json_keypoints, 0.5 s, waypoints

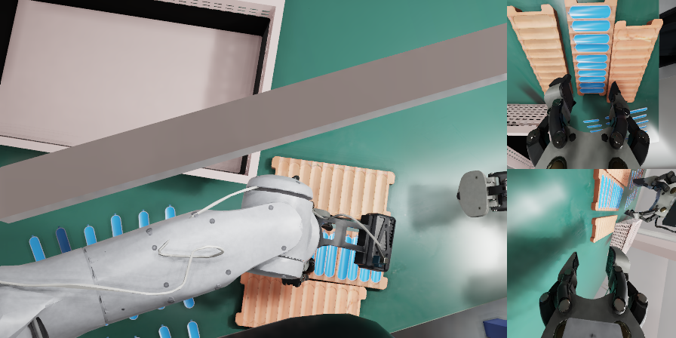R 271 -334 76, 13 80 -59, 10 58 81, 52. L 256 -102 60, -7 -19 -98, -93 38 -1, 62. Camera 205 -17 1186, 15 -4 -99, -23 -97 0
{"right": {"points": [255.7, -429.7, 146.7, 267.7, -354.8, 47.0, 274.7, -313.0, 105.2]}, "left": {"points": [264.4, -78.3, 177.6, 217.5, -86.2, 59.9, 293.8, -117.1, 60.4]}}

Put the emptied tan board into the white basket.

{"right": {"points": [255.5, -429.7, 146.6, 267.7, -354.9, 46.8, 274.7, -312.9, 105.4]}, "left": {"points": [256.7, -98.5, 181.2, 209.5, -107.3, 63.8, 285.7, -138.2, 64.2]}}
